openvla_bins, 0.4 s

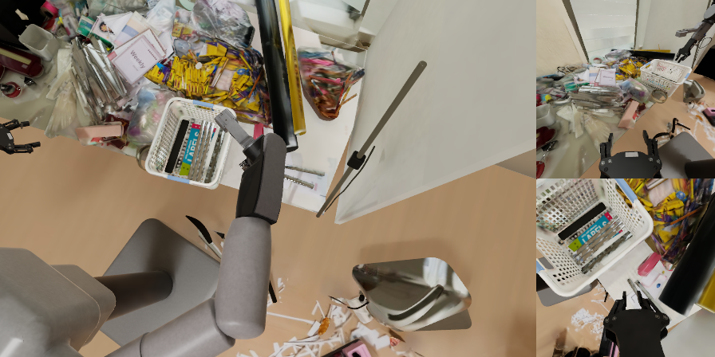R -45 -57 984, -12 -1 99, 78 -62 9, 23. L -689 -127 974, 69 -30 66, 55 81 -21, 70. Camera 1064, -1 -23 -97

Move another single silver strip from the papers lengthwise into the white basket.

154 139 143 121 131 97 84 128 128 128 128 128 128 255
